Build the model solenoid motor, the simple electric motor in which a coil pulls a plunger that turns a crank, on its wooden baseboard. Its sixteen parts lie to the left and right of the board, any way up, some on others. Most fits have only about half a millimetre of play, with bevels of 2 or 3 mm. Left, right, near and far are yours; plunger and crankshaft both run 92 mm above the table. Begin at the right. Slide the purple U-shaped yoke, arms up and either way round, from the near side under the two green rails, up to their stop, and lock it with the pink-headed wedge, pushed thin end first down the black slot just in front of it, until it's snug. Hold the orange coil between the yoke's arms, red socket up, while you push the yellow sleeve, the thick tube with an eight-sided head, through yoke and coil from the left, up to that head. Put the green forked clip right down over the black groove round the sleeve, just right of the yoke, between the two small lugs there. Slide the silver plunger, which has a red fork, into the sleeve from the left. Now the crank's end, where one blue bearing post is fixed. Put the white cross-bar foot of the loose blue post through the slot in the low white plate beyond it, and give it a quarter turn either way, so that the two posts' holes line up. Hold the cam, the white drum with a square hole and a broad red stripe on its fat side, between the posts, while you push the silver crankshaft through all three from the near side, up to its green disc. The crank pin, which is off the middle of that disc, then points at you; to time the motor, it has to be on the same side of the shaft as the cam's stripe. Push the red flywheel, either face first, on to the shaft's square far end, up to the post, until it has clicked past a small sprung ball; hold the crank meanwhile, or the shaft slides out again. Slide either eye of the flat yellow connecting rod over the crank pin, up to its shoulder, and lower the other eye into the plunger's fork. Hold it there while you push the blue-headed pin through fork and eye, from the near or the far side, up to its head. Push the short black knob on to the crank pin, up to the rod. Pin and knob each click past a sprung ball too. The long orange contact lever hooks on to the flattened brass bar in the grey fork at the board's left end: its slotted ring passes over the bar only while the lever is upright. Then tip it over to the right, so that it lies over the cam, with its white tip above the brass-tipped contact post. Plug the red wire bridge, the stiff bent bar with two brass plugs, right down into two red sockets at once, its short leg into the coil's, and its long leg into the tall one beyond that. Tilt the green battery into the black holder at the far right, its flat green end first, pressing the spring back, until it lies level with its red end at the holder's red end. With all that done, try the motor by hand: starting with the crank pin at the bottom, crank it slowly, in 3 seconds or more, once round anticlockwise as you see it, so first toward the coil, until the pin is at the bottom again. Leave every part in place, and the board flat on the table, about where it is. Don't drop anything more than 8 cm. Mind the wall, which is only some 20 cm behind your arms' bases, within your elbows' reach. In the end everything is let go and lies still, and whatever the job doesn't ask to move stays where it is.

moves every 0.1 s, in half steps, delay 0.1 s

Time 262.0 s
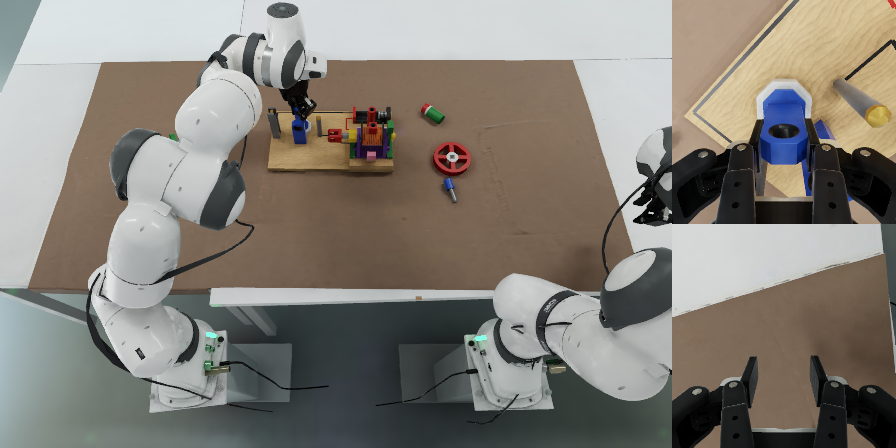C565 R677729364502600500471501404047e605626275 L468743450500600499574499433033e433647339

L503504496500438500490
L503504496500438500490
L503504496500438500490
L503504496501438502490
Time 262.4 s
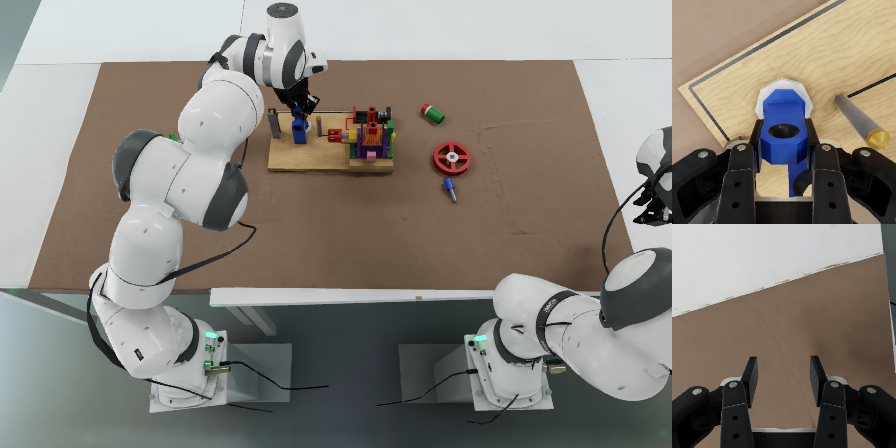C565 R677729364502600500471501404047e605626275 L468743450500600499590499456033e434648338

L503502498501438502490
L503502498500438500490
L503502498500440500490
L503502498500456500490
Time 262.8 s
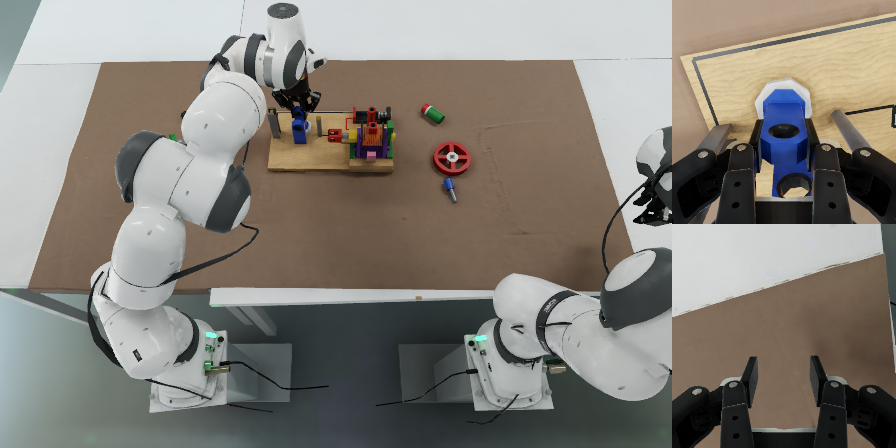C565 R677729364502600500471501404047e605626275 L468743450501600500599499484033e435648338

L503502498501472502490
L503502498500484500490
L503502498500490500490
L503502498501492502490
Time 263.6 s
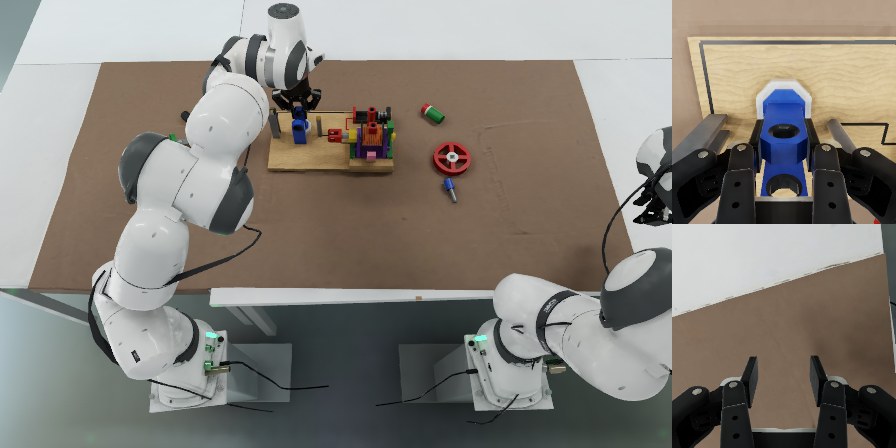C565 R677729364502600500471501404047e605626275 L468743450500600500600500499033e437648337

hold
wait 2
L500500500
L501500502
L501500502502502499516
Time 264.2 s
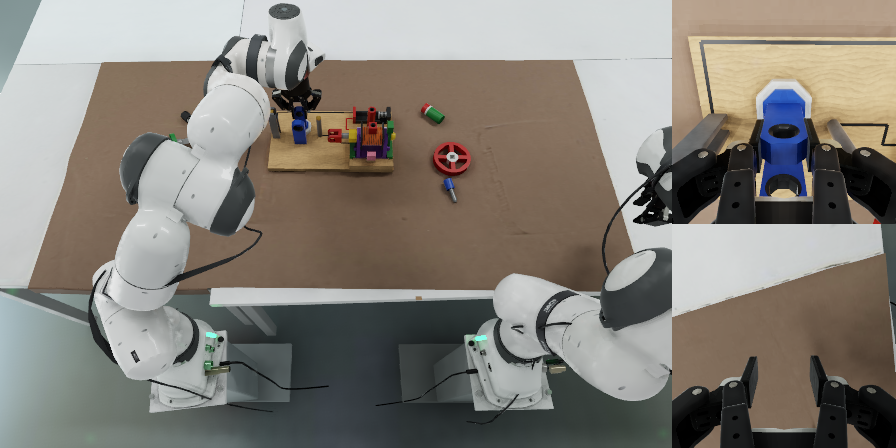C565 R677729364502600500471501404047e605626275 L468743450500600500600500500033e437649337

L501500502502502499516
L501500502502502499516
L497500504502502499510
L491500505
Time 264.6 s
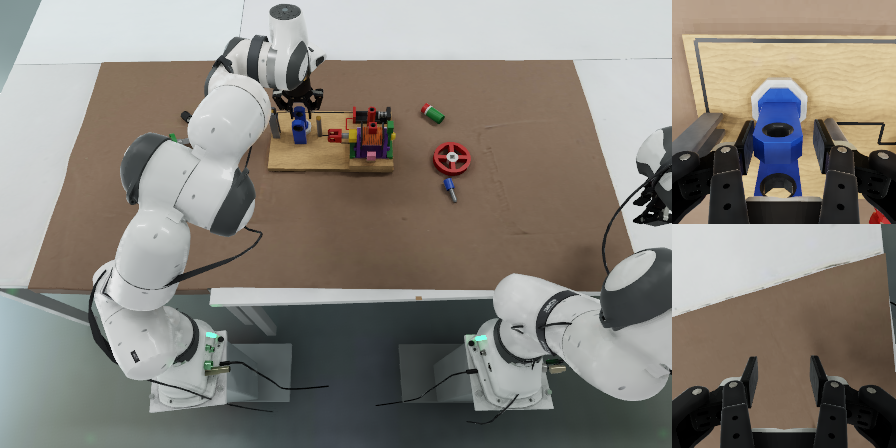C565 R677729364502600500471501404047e605626275 L469744450500600500600500499049e437649337

L490498506
L489498504
L489500501
L489500501
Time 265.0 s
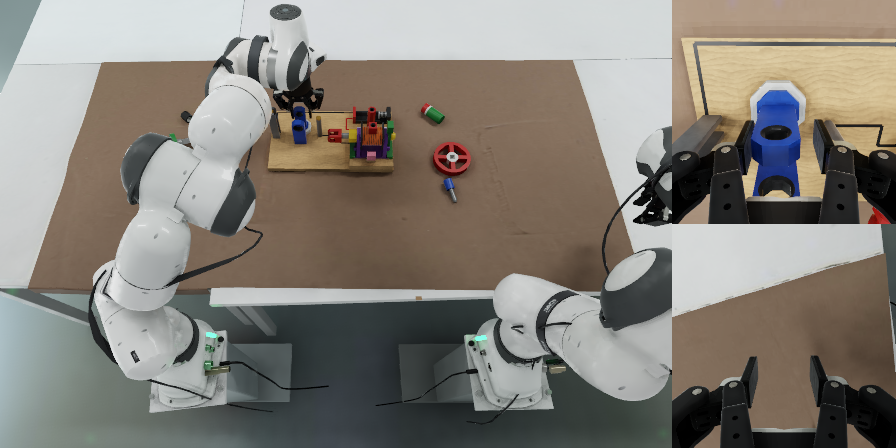C565 R677729364502600500471501404047e605626275 L469744450501600501600499500049e437649337

L493500499
L495500498
L498500497
L500500496
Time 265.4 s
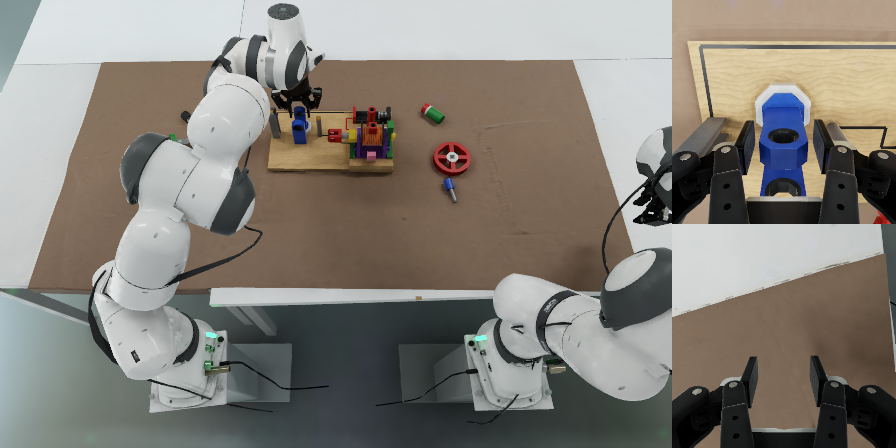C565 R677729364502600500471501404047e605626275 L468743451501600501600499499049e437649337

L500500496
L500500496
L500500496
L500498496
L500498496
L501496497
L499496498
L498496497
L498496497
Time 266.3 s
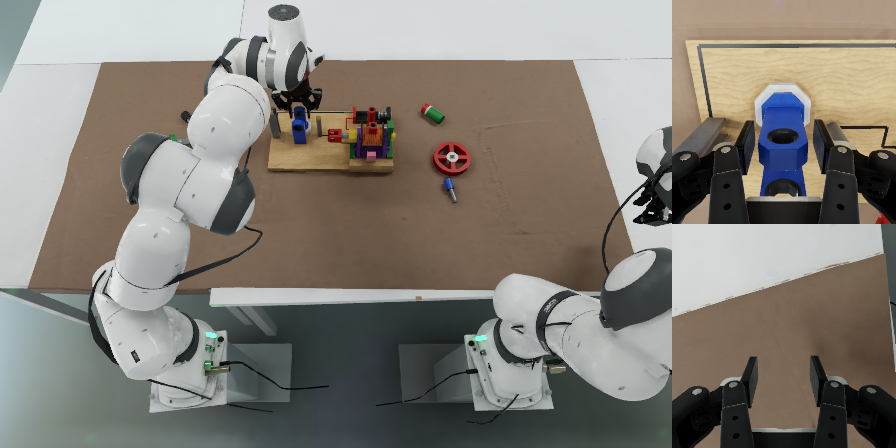C565 R677729364502600500471501404047e605626275 L468744451500600501600500499049e437649337

L501496497
L501496497
hold
hold
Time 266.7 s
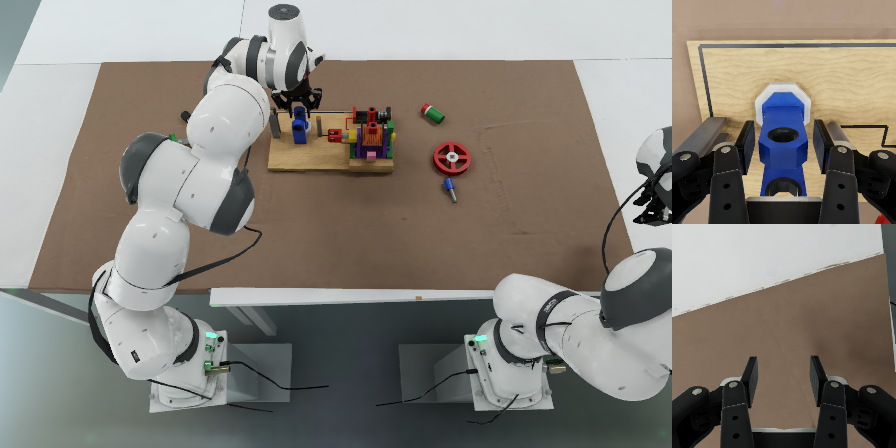C565 R677729364502600500471501404047e605626275 L468744451500600501600500498049e437648337

hold
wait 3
L500478500
L500454500
L488422491
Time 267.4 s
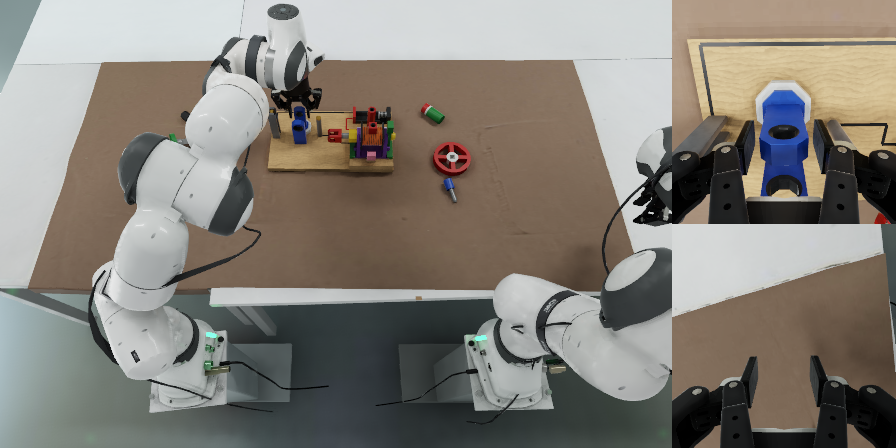C565 R677729364502600500471501404047e605626275 L468743450500600501600500498049e436647337

L478396480
L461402462498496501513
L445418451498494501513
L435442438498492501513
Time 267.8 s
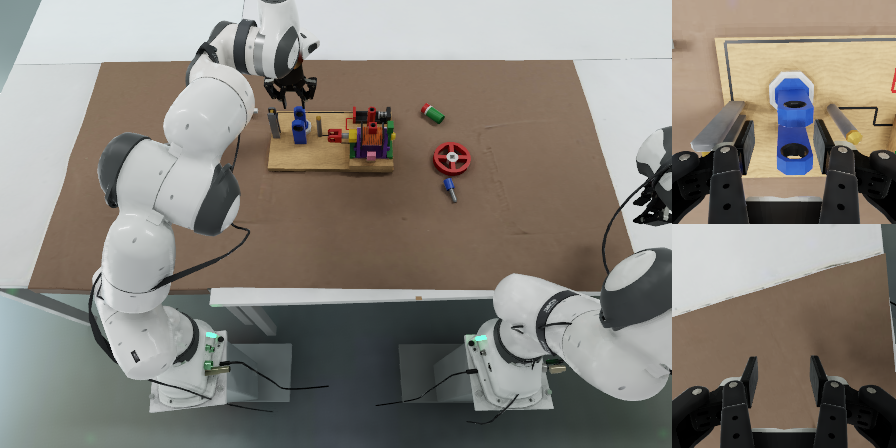C565 R677729364502600500471501404047e605626275 L464730449500600502600500498055e431642333

L449468441497492502500
L449480437499482503500
L444486437502470508500
L451488445504468507500
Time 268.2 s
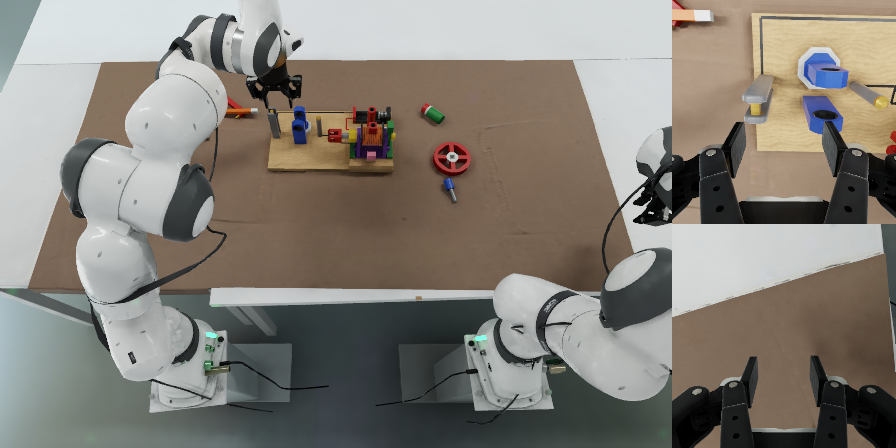C565 R677729364502600500471501404047e605626275 L455724442498600502600502503063e423635327

L446490441507466505500
L440490437510464506500
L446490443509466504500
L444492437510468501500
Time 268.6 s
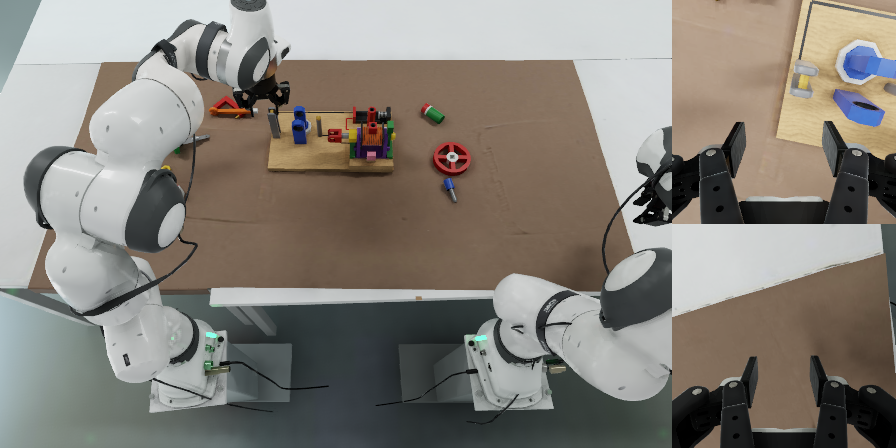C565 R677729364502600500471501404047e605626275 L446723434490599505598508520063e414630320

L439494436513470502500
L431498433515470503500
L454498446511478499500
L454500443511482496500
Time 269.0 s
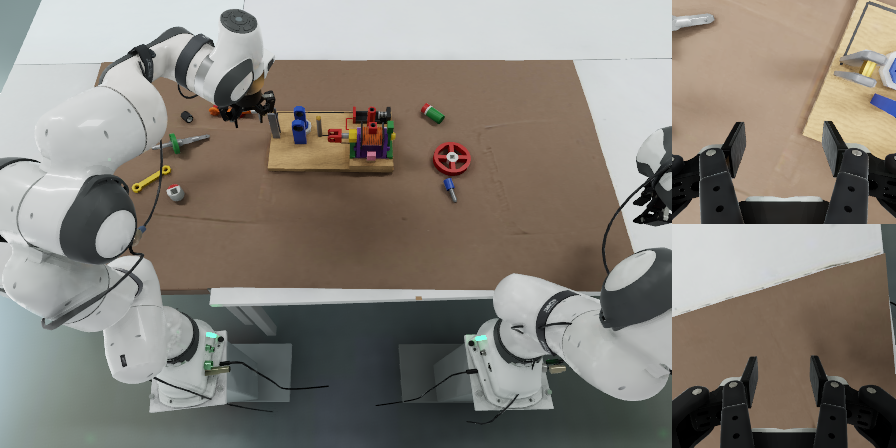C565 R677729364502600500471501404047e605626275 L436723427483598510593512534063e400626314

L448500444514482497500
L435504440518480499500
L448502451514484497500
L442502450516486496500
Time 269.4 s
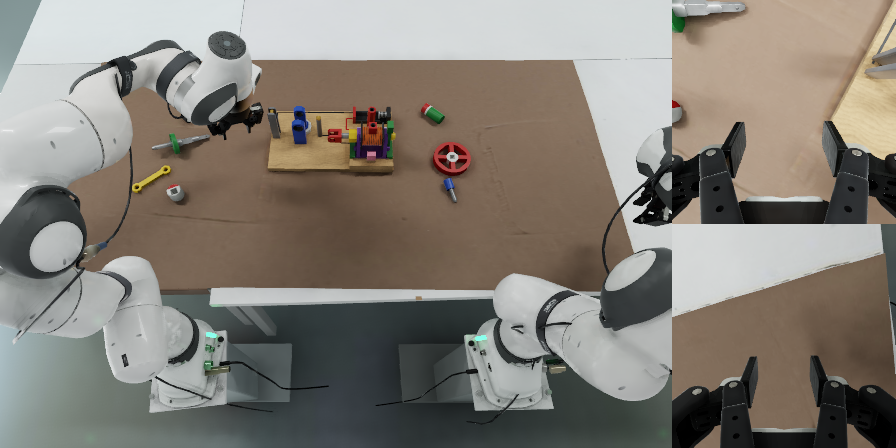C565 R677729364502600500471501404047e605626275 L428724419480597516590512541063e386625308

L433504450520488498500
L423510444523488501500
L439508452517490497500
L437512448519492496500
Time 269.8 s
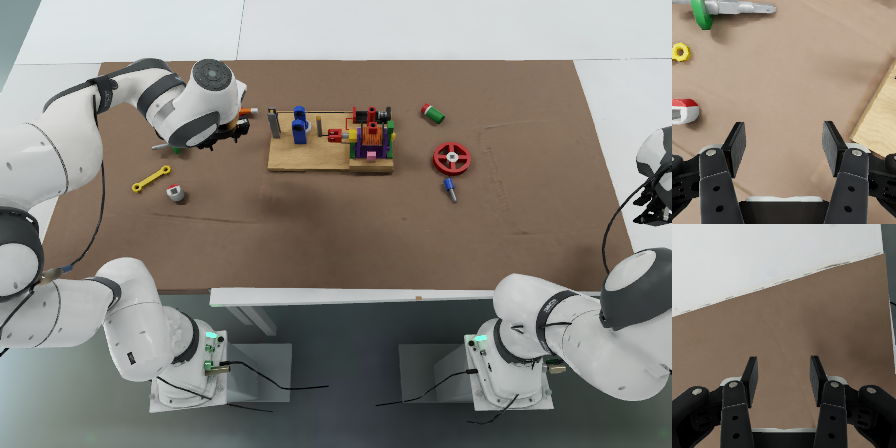C565 R677729364502600500471501404047e605626275 L421726413477594524589510545063e375626301

L432514451521492497500e437526411
L421518448524492498500e441530398
L435514454519492496500
L433516453517494497500
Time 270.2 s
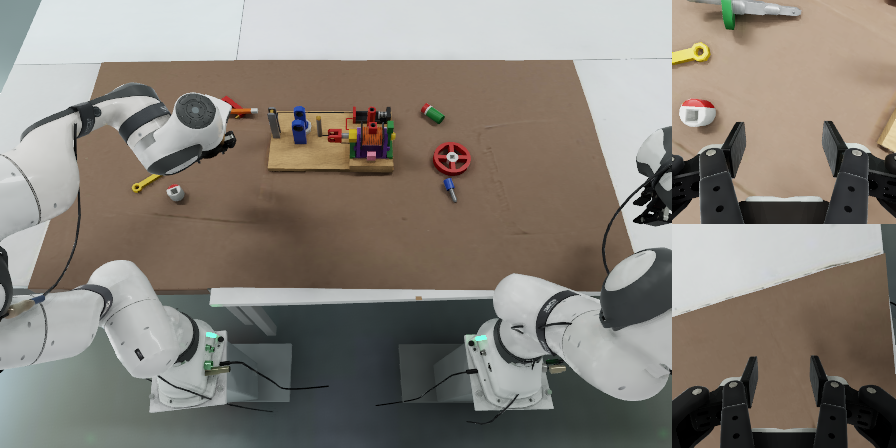C565 R677729364502600500471501404047e605626275 L411729405476591535588505546063e366629288

L429518455520496498500
L421524453521498500500
L435520458517496497500
L433524457511494496500
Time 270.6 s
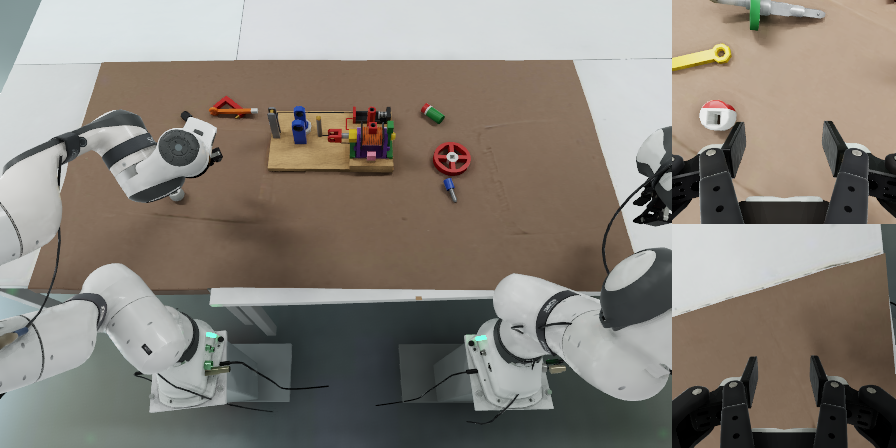C565 R677729364502600500471501404047e605626275 L402734399476586544589502545063e361633276

L430528461509494495500
L425532464507494496500
L425540468502492495500
L430540473496492493500
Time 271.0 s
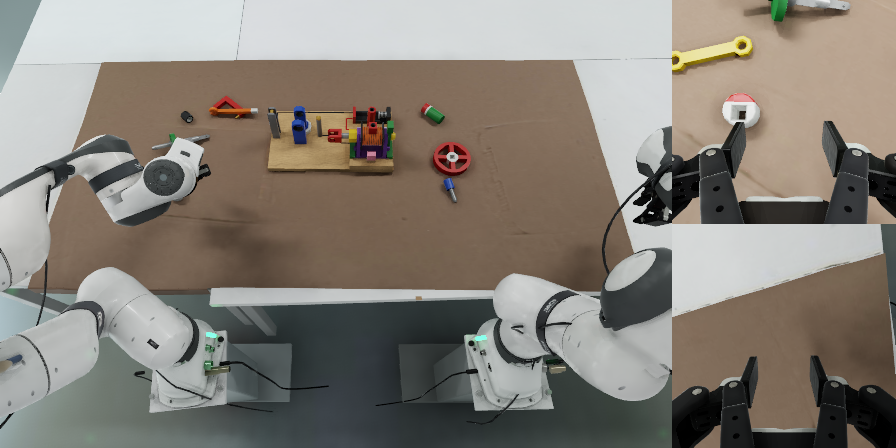C565 R677729364502600500471501404047e605626275 L394739393476584549590500544063e360637266

L439534481494492494500
L448530492494494494500
L453526501495494496500
L456524506495494498500
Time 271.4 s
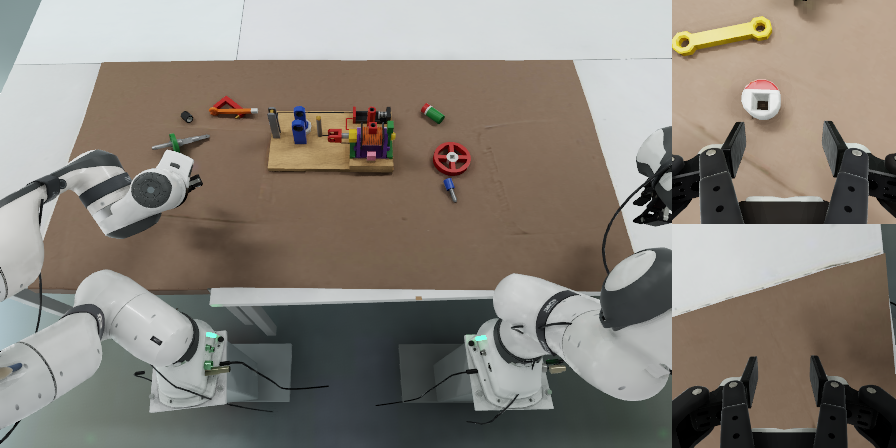C565 R677729364502600500471501404047e605626275 L389745389477585547589499545063e359639263

L456522506495494498500
L457522513494494501500
L458524514494492501500
L457526517495492503500
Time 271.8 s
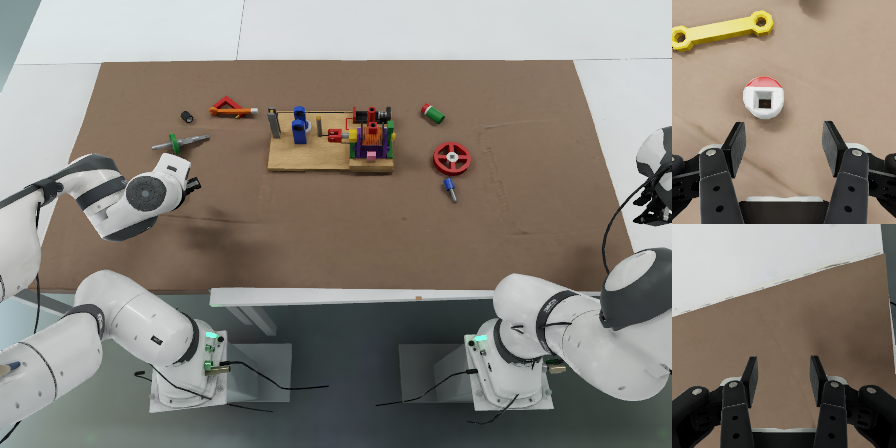C565 R677729364502600500471501404047e605626275 L388747389480586548590496544063e359640263

L456528520495492503500
L455524523495490503500
L455518523495488503500
L455510523496488505500
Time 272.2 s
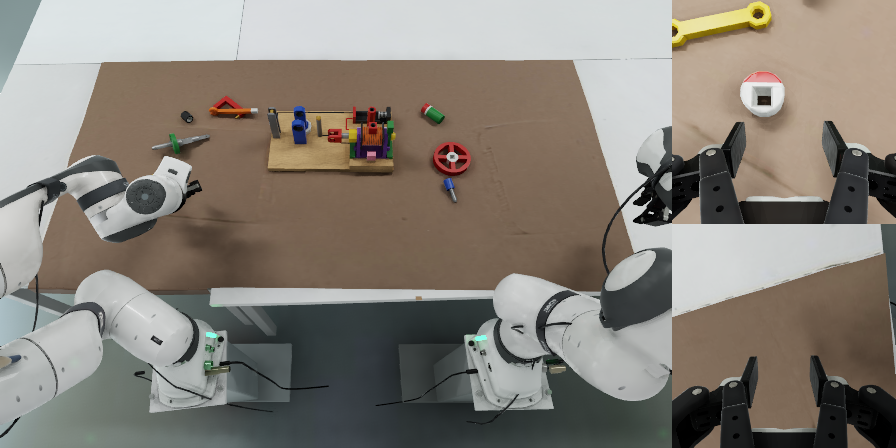C565 R677729364502600500471501404047e605626275 L388750388481586548590496542063e359638265

L456504524496488505500
L456502524497488504500
L457502526497488504500
L462504521497490504500
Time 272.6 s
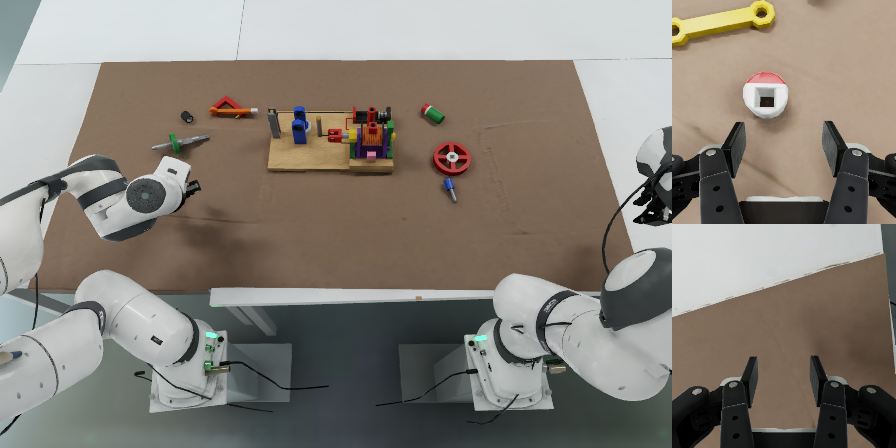C565 R677729364502600500471501404047e605626275 L387751389480586547590496544063e360637267

L474506515496494505500
L488506507
L501506502
L506502499
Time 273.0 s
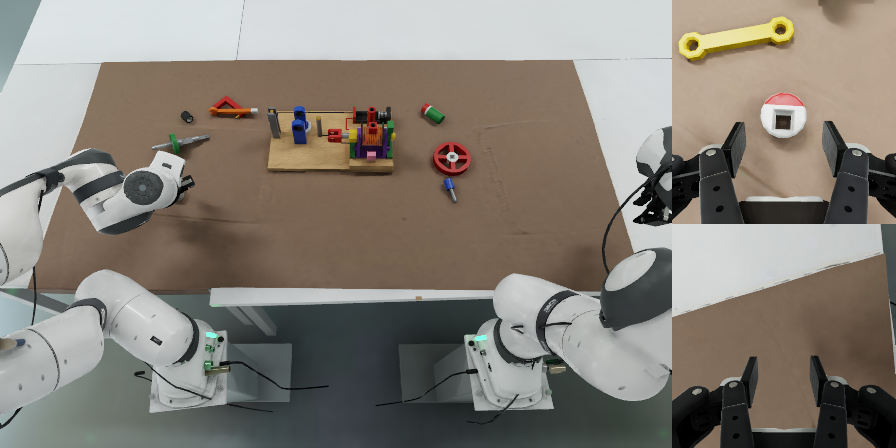C565 R677729364502600500471501404047e605626275 L382751392477586545588499547063e362635270

L505500497
L503498498
L501496497
L501496497
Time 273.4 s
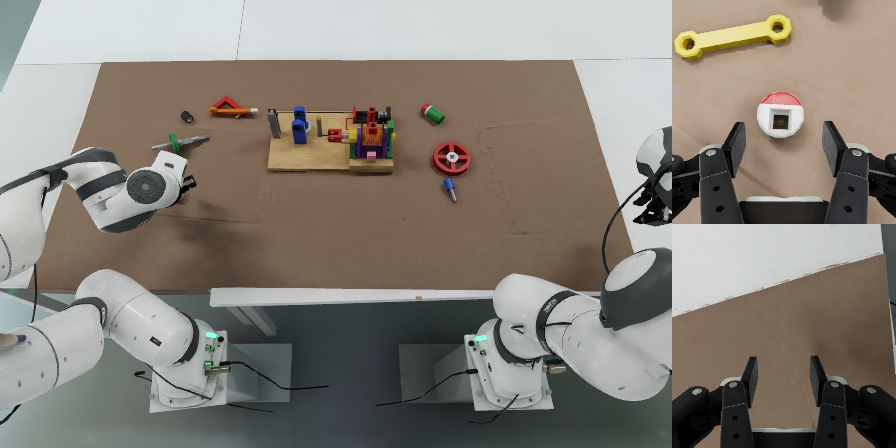C565 R677729364502600500471501404047e605626275 L382752392477586545588500547063e362634272

L501496497
L501496497
L501496497
L501496497
L501496497
L501496497
L501496497
L501496497
L501498497
L500500496
L500502496
L499502494
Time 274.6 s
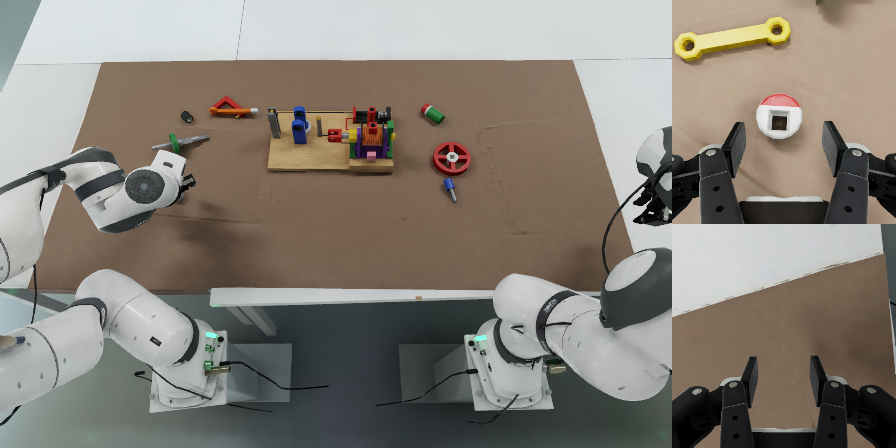C565 R677729364502600500471501404047e605626275 L382751392477586545588498547063e361635271

L499502494
L502502495
L502502495
L501502497
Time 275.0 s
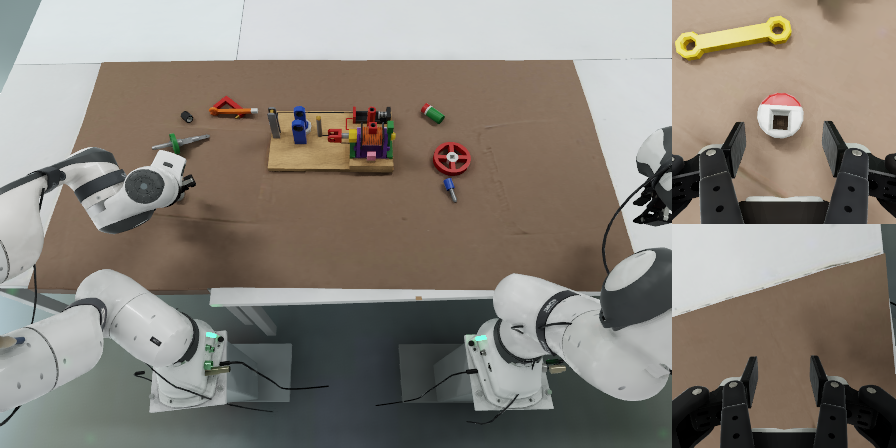C565 R677729364502600500471501404047e605626275 L382751392477586545588499547063e361635271

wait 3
L495514507
L493526513500498500500
L492534518
L496534521
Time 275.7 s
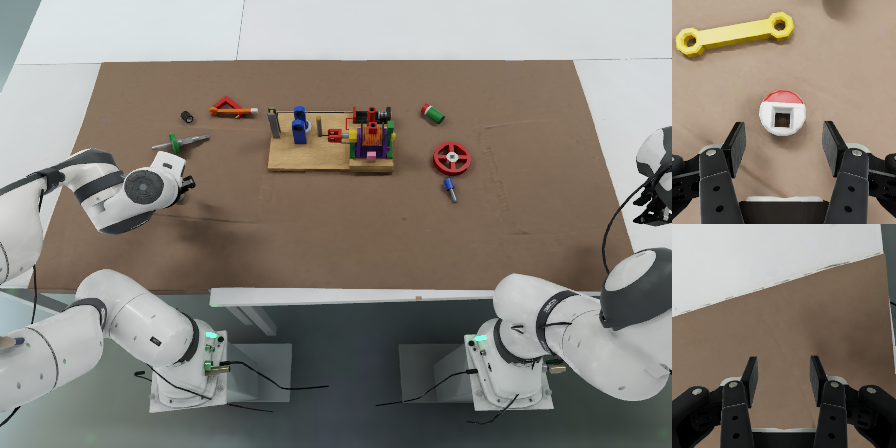C565 R677729364502600500471501404047e605626275 L382752391478587544588498547063e361635271

L498536524
L496536530
L493534533
L493532536
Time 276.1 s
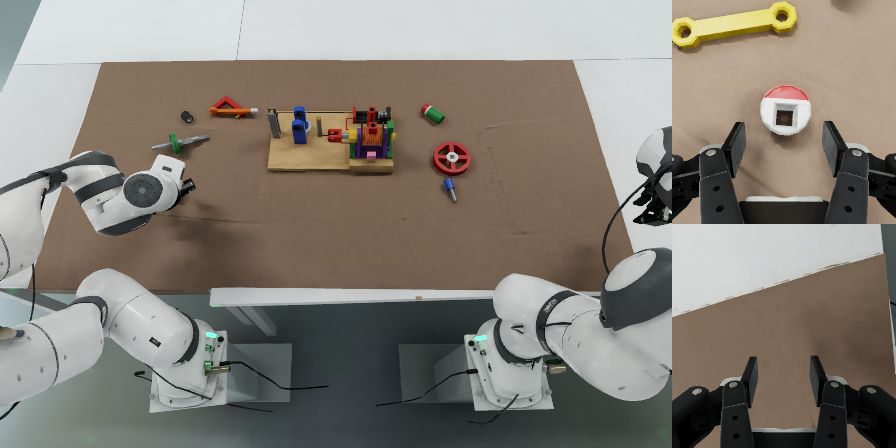C565 R677729364502600500471501404047e605626275 L382755391479587544588497548063e361634274

L492530534
L492530534
L492526532
L493522529
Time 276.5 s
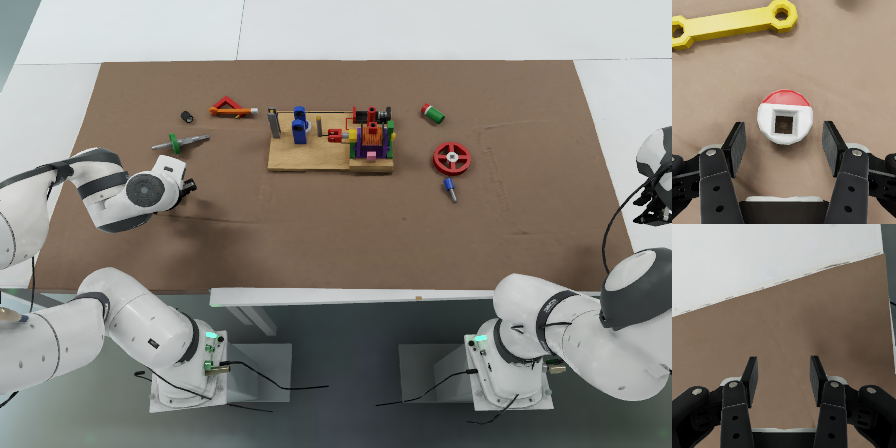C565 R677729364502600500471501404047e605626275 L381758392479587544588497548063e363632279

L495518528e541474566
L496514525
L495512524
L497512523
